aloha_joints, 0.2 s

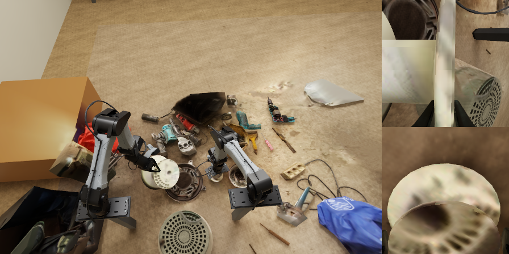R joints 17 200 99 10 0 -1, 270 -227 33, 0 0 -100, 32 -95 0, 97. L joints -16 151 53 5 43 14, 224 124 298, -23 -65 -73, -39 -62 68, 15. Camera -198 -37 1412, 52 -3 -85, -7 -100 -1
[-0.285, 2.631, 0.923, 0.088, 0.755, 0.242, 0.15, 0.294, 3.486, 1.735, 0.178, 0.003, -0.025, 0.99]

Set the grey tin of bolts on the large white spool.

[-0.267, 2.795, 1.093, -0.053, 1.089, 0.244, 0.00, 0.294, 3.387, 1.601, 0.211, 0.002, -0.024, 1.00]
